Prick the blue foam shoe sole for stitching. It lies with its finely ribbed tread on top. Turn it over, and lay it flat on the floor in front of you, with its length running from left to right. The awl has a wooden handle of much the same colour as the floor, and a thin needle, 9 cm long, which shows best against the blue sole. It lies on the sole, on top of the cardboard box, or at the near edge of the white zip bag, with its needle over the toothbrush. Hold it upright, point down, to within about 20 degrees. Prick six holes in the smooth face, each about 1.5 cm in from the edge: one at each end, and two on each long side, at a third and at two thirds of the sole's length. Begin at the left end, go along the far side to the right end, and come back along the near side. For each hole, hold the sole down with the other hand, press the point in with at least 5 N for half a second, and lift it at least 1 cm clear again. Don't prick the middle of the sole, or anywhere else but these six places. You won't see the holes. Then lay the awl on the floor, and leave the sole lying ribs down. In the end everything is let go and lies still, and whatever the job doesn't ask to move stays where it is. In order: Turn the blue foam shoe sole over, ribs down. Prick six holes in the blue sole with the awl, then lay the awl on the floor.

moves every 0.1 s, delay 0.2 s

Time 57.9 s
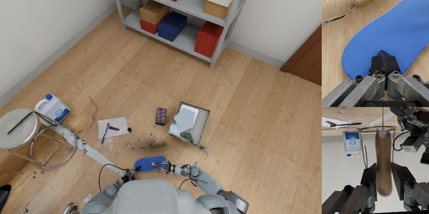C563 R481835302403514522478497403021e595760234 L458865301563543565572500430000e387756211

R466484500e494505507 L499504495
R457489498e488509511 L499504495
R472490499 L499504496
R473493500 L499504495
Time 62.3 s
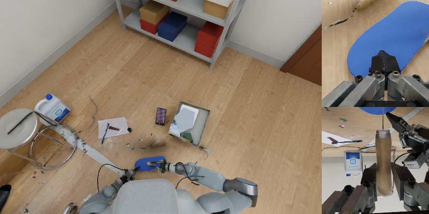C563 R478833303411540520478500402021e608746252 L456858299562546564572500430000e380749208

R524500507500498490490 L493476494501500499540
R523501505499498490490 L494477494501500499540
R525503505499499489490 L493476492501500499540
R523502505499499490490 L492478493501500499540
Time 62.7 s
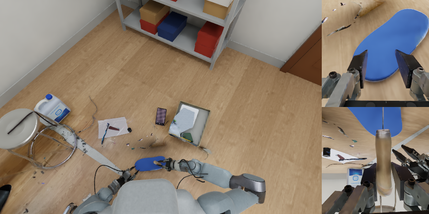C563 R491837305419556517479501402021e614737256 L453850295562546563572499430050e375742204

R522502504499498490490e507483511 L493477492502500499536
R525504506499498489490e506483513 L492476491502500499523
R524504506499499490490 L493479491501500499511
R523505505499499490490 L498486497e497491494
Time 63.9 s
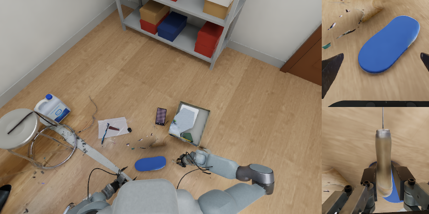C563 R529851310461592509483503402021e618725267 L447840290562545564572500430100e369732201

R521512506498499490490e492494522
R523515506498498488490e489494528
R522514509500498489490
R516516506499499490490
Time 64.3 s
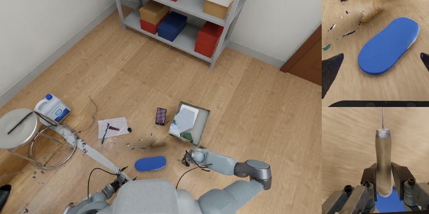C563 R541857311478597505484502401021e615724272 L448840290563545564572499430100e369732201

R510517505499498491490e483504523 Le503502495
R504515504499498493490e483501525 Le503502495
R506512505500499494490
R504510504500499496490
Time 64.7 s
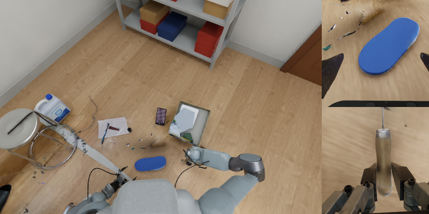C563 R548864313492600503486502401021e610725280 L447840290562544564572499430100e369732200

R499506503e490496515
R496505502e490494516
R495505504
R494506502
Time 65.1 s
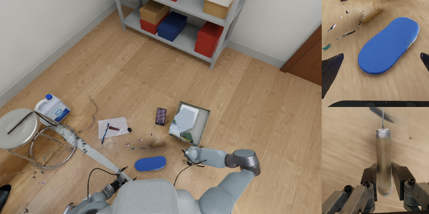C563 R551867313497600503486502401021e606725285 L447840290562545564572500430100e369732200

R493506502
R492507500e491500510
R492507500e490499512
R494503502
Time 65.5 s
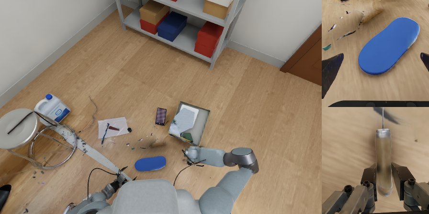C563 R551870313497600502485502401021e604725287 L448840290562545564572499430100e370732200

R494500503
R494499503
R494499503
R495499502
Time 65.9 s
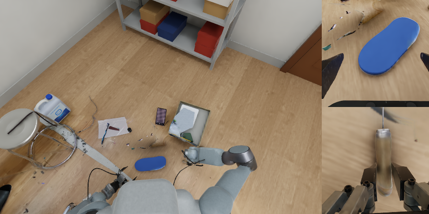C563 R550871313497600503486502401021e603725289 L448840290563545564572499430100e370732200

R496499500
R497500500
R498500500
hold
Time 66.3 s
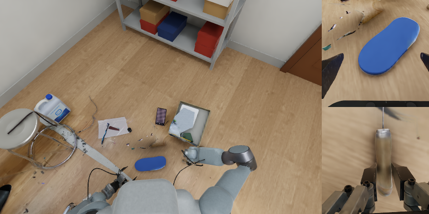C563 R550871314496600503486503401021e602725290 L448840290563545564572499430100e370732200

hold
hold
R499500500500500499532
R499500500500500499532
R499500500500500500527
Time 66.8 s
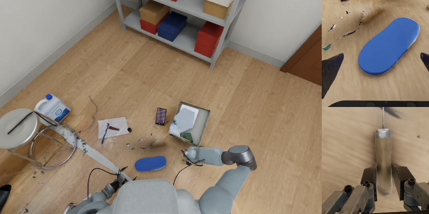C563 R549871314496600503487503401024e602725290 L448840290563545564572499430100e370732200

R501500499500500500509
hold
hold
hold
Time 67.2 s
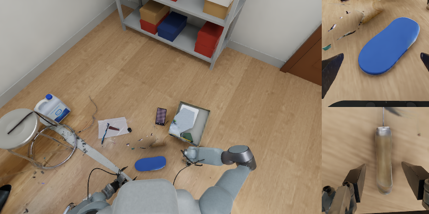C563 R549871314496600503487503401051e603724290 L448840290563545564572499430100e370732200

hold
R501483499
R501467499
R498458502
R496458500
R496458500e511468503
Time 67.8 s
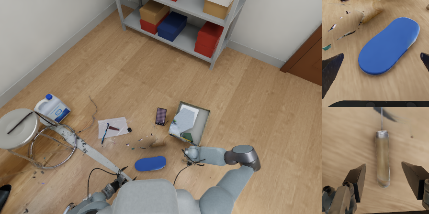C563 R550861314497600503486503401051e606718289 L448840290563545564572499430100e370732200

R497458499e509466504
R498474501
R499491500
R499499498
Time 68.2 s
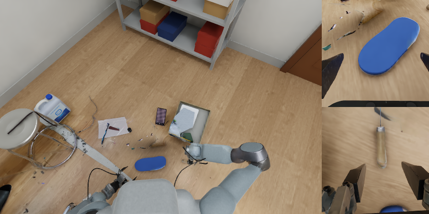C563 R549846314496600504487503401051e610708289 L448840290563545564572499430100e370732200

hold
hold
hold
hold
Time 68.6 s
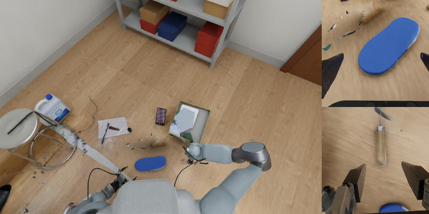C563 R549846314496600504487503401051e611707289 L448840290563545564572499430100e370732200

hold
hold
hold
hold
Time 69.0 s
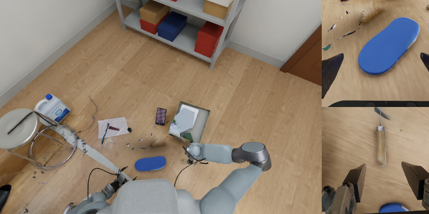C563 R549846314496600503487503401051e611707289 L448840290563545564572499430100e370732200

hold
hold
hold
hold
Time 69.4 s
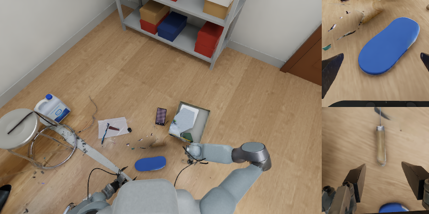C563 R549846314496600503487503401051e611707289 L448840290563545564572499430100e370732200

done
